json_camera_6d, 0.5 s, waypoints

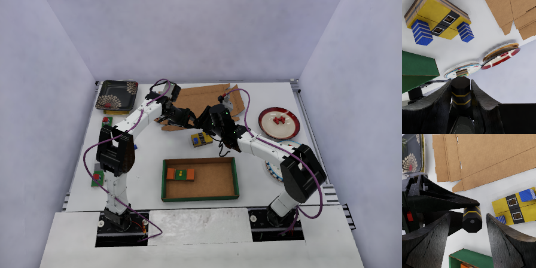R -3 -47 954, -42 -39 82, 76 35 55, 47. L -26 -41 983, 52 32 80, 32 -93 16, 24. Camera 953, 1 -51 -86
{"right": {"position": [-0.003, -0.047, 0.954], "rotation": [0.502, -0.851, -0.152, 0.758, 0.349, 0.552], "gripper": 0.047}, "left": {"position": [-0.026, -0.041, 0.983], "rotation": [-0.794, -0.173, 0.584, 0.323, -0.932, 0.164], "gripper": 0.024}}

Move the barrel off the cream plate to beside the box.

{"right": {"position": [0.030, -0.020, 0.902], "rotation": [0.496, -0.854, -0.157, 0.769, 0.347, 0.537], "gripper": 0.047}, "left": {"position": [-0.025, -0.045, 0.978], "rotation": [-0.786, -0.180, 0.592, 0.323, -0.935, 0.146], "gripper": 0.000}}
